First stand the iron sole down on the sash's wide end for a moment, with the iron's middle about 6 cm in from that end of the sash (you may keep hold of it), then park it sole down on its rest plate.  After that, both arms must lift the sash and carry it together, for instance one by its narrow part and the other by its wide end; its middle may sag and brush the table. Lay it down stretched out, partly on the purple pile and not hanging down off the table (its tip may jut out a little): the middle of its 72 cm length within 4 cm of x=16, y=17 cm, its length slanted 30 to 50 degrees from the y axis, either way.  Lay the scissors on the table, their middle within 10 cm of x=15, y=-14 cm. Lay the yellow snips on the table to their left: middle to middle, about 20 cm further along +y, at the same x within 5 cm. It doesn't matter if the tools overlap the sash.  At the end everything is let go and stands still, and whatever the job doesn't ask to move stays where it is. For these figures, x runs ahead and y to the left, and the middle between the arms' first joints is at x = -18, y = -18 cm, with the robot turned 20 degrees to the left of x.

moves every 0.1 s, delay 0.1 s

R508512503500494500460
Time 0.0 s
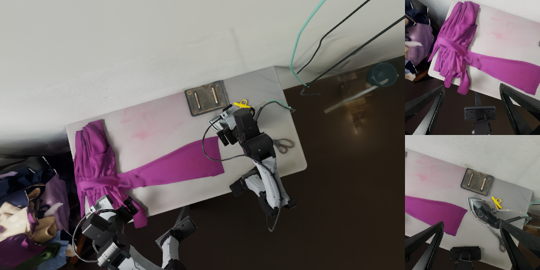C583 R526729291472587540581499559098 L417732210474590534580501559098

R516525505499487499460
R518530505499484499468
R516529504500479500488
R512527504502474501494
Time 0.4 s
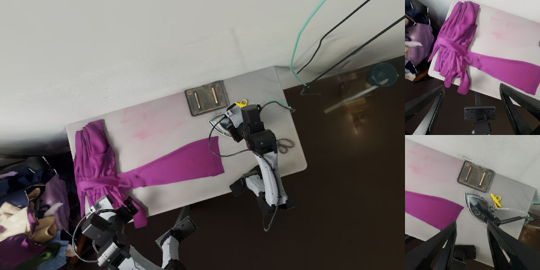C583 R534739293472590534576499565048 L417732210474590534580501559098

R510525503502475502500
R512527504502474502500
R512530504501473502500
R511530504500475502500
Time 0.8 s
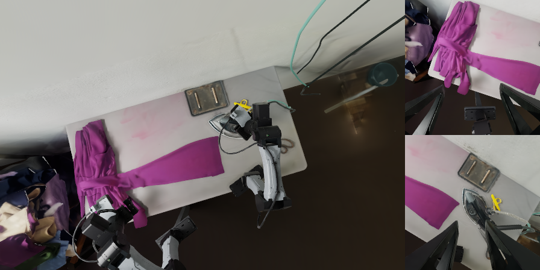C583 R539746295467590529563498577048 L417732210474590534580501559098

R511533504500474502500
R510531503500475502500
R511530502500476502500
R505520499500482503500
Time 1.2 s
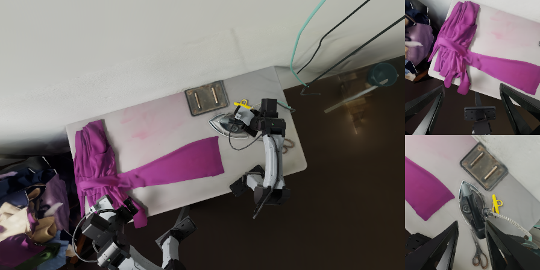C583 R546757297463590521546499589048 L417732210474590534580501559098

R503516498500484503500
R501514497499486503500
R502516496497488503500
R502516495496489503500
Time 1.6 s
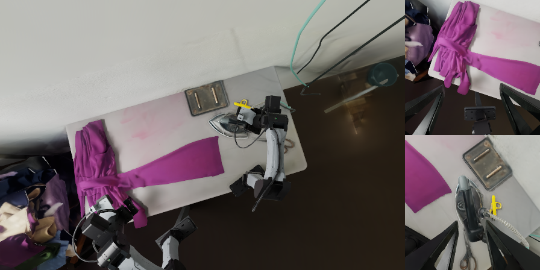C583 R549763300461591517532496595048 L417732210474590534580501559098

R501513494496491504500
R500511494497492504500
R499510494497493504500
R498510493496494504500
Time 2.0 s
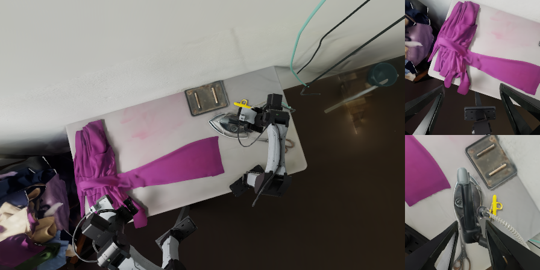C583 R551766300461591514526496597048 L417732210474590534580501559098

R498510493496494504500
R498508492495495504500
R497506492495497504500
R495504491495498504500
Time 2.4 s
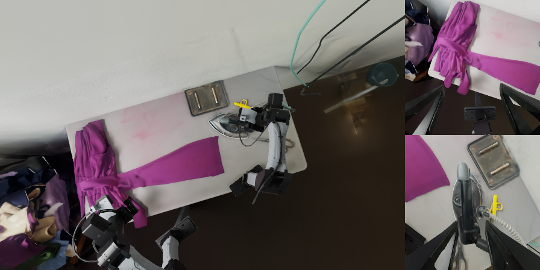C583 R553768301461591513521496598048 L417732210474590534580501559098

R494502491496499505500
R494502491496499505500
R494502491496499505500
R495502491496499504500
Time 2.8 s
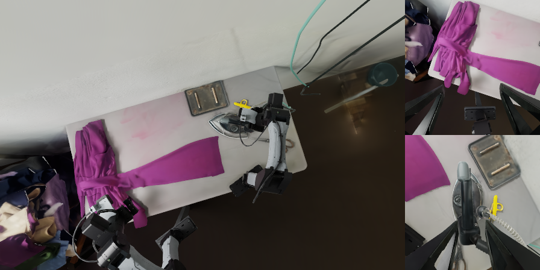C583 R552768301460591512520496598048 L417732210474590534580501559098

R496501492496500503500
R497501494496500502500
R499501496
hold
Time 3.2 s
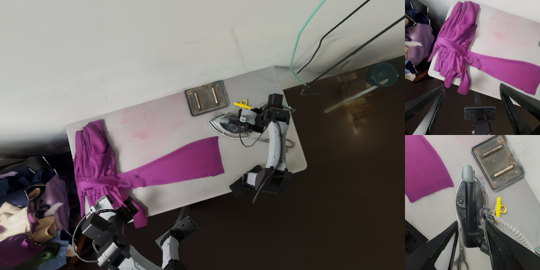C583 R551769299457590509520500598048 L417732210474590534580501559098

hold
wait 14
R492505503
R484510504501499499500
R478516505501498499500
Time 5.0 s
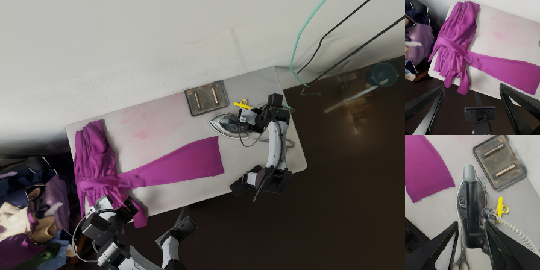C583 R551769299457590508520501598048 L417732210474590534580501559098

R473520503
R482516502
R489517503
R493518503501501499500
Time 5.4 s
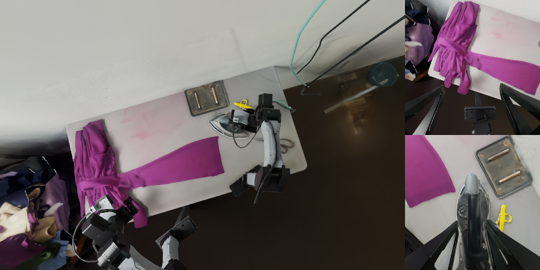C583 R544773299456590507517500599048 L417732210474590534580501559098

R494517502
R497516501
R501516501
R503517499
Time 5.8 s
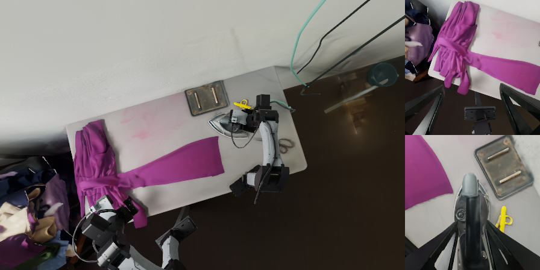C583 R543776300456590508517499599048 L417732210474590534580501559098

R503514498
R503513499
R504512499
R506514498
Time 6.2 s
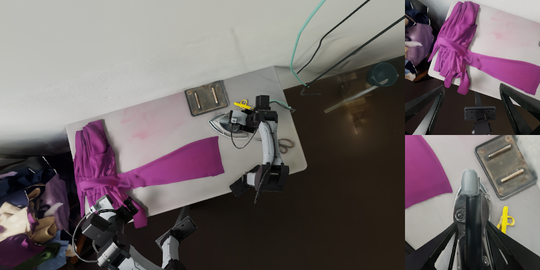C583 R543779300456590508517499599048 L417732210474590534580501559098

R506515497
R504513498
R502510498
R501508499499499499460
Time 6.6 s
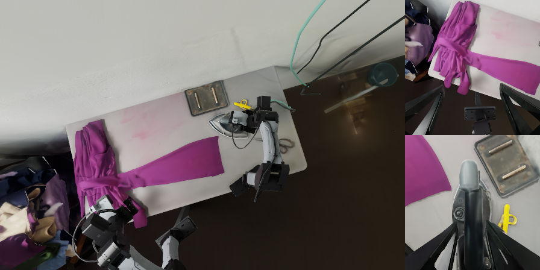C583 R544781300456590508517499599048 L417732210474590534580501559098

R501507498499500499460
R501507497498500499470
R501507497499500499469
R501507497499500499469
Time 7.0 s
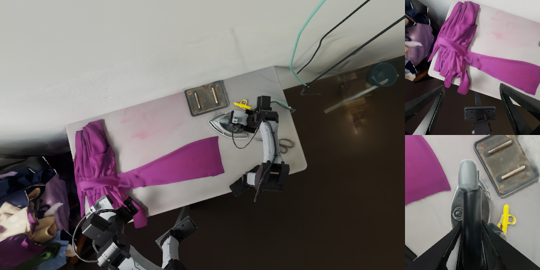C583 R544781300456590509517499599031 L417732210474590534580501559098

R501507497
R501507497
R501507497
R501507497
R501507497
R501507497
R501507497
R501507497
R501498497
R501488498499500498490
R501479498
R501469499499500497490
R501460500499500496490
R499452500
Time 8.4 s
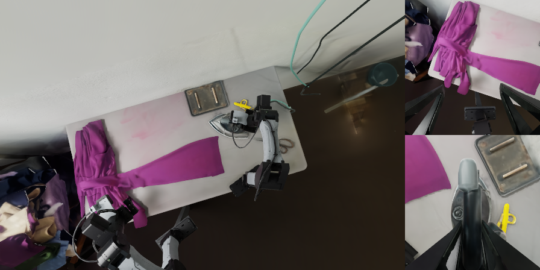C583 R546781300460591506516501599032 L417732210474590534580501559098

R495453501503502501490
R490456503506502504490
R486459505508501507490
R485460507509500508490
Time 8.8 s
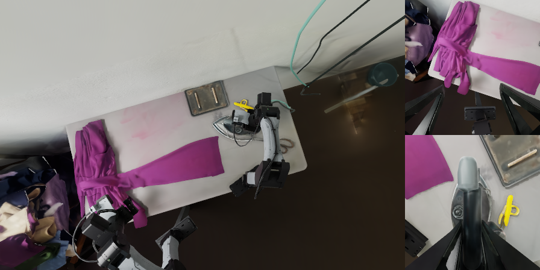C583 R549779298467594500517506598031 L417732210474590534580501559098

R485460507509500508490
R485460507509500508490
R485461508510500508490
R485466509510500508490
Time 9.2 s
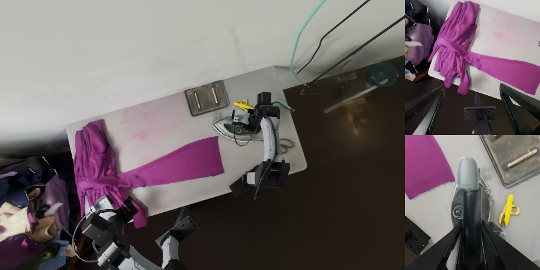C583 R549776298467594499518507598031 L417732210474590534580501559098

R487471509510499508490
R488479508509499508490
R489488507506499507490
R492496506503499506490
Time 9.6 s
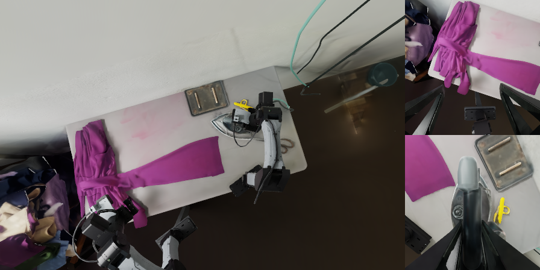C583 R547770299464593505518501598031 L417732210474590534580501559098

R495500506502499504490
R497501506502500502490
R498501506
R499501506
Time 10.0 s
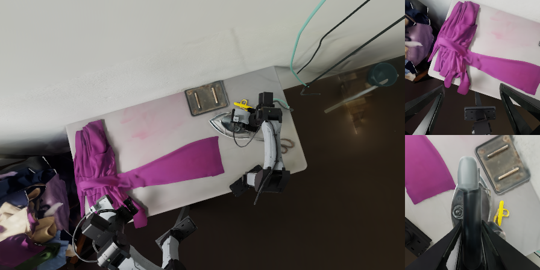C583 R546769299462592506518501598031 L417732210474590534580501559098

R499501505
R499502504
R499502503
R500502501
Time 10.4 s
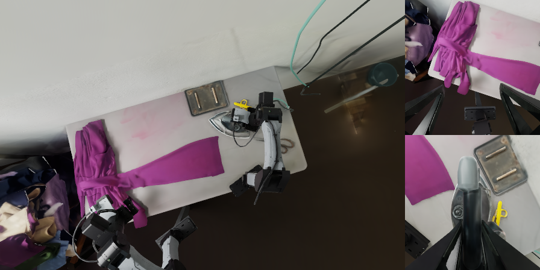C583 R546768300461592507518500598031 L417732210474590534580501559098

hold
R500502500
R490503489499494500490
R480504477500488500490
R472505466499484500490
R469505457499481500490
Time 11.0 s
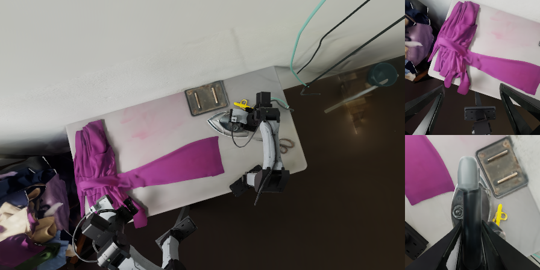C583 R542769299461592506512498599031 L417732210474590534580501559098

R471502452499481500490
R473501452499482501490
R474501454499482501490
R474503456499482500490
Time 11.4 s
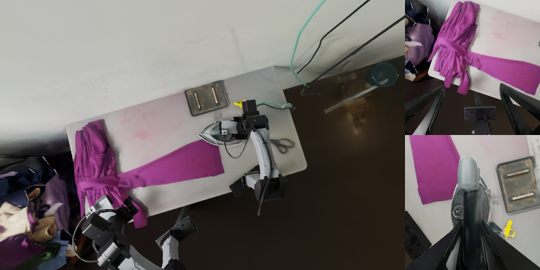C583 R531770287460592498492498600031 L417732210474590534580501559098

R473505457499482500490
R474506457499482500490
R475507458498483500490
R476508460498484500490
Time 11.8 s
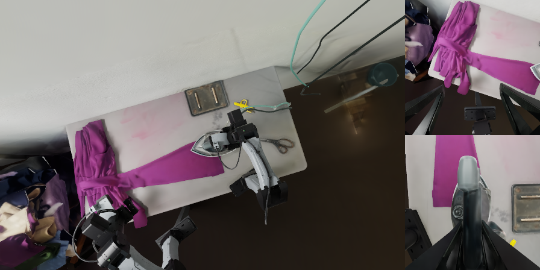C583 R521770275461592490471498596031 L417732210474590534580501559098

R482514468498488500490
R487521475499491500490
R495518487500496500490
R499521496
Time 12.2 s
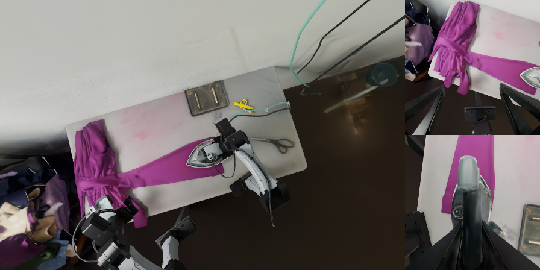C583 R514774263463591481456500590031 L417732210474590534580501559098

R501521501
R501519503
R501519501
R502517499
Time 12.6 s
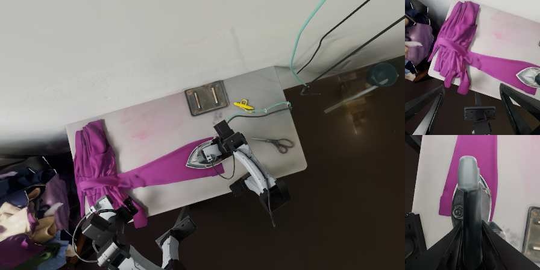C583 R513778264462591483456499590031 L417732210474590534580501559098

R502518498
R503515498
R503514498
R502516498
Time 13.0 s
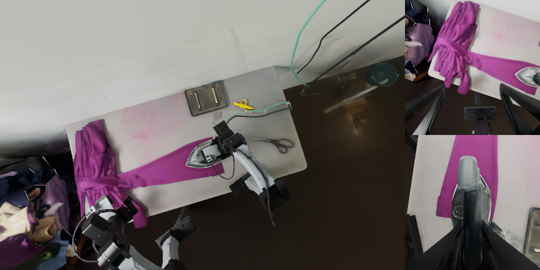C583 R513780264462591484456497590031 L417732210474590534580501559098

R502519498
R502522498
R503521498
R504520498
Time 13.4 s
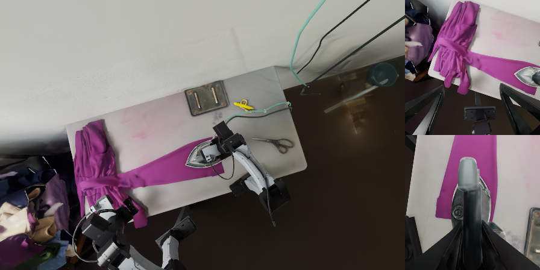C583 R512780264461591484457497590031 L417732210474590534580501559098

R505519498500500497490
R505519498500499496490
R506519498500499496490
R506518498499499495490
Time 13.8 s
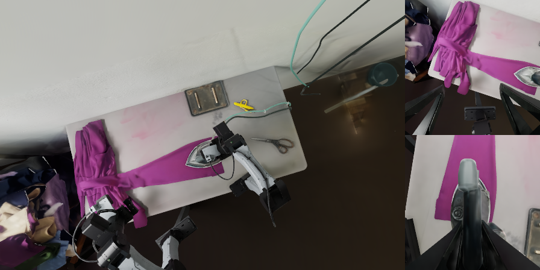C583 R511781264459590484457496590031 L417732210474590534580501559098

R507518498499499495490
R507518498499499495490
R507518498499499495490
R507518498499499495490
R507518498499499495490
R507518498499499495490
R507518498499499495490
R507518498499499495490
R507499498499499495490
R507480498499499495490
R507466510499502495490
R506453522500504495490
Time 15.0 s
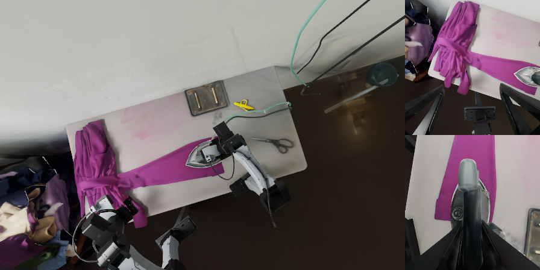C583 R512780264460590484457497590031 L417732210474590534580501559098

R505459538501507497490
R503471550504508499490
R504484553504509499490
R505491536503506498490
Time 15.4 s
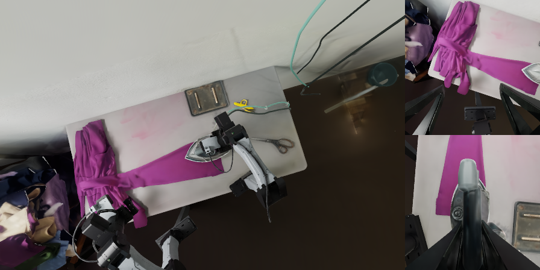C583 R511770274460590486463499593031 L417732210474590534580501559098

R506491534502506497490
R507489536502507497490
R506487544501509497490
R506487537503508498490
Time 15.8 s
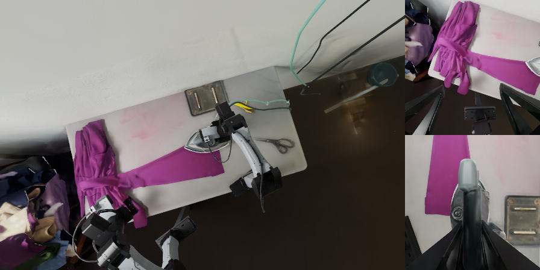C583 R511771284460591487469500595031 L417732210474590534580501559098

R507485541504509499490
R507484542504510499490
R508484547502511498490
R507486536502509498490
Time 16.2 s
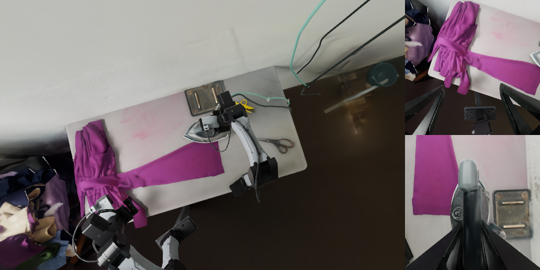C583 R511771298458591491477499597031 L417732210474590534580501559098

R508485538503510498490
R508483539504510498490
R508482545503512498490
R508483536504509498490
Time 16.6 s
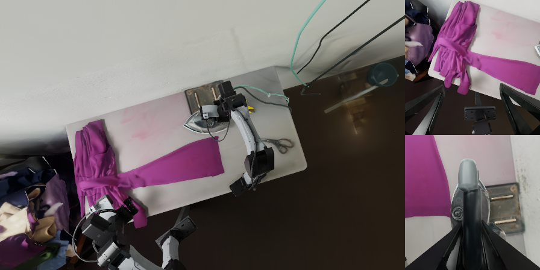C583 R511771308458590494484499599031 L417732210474590534580501559098

R509482539505510498490
R510480541504511498490
R510478547504512497490
R510479538505510497490
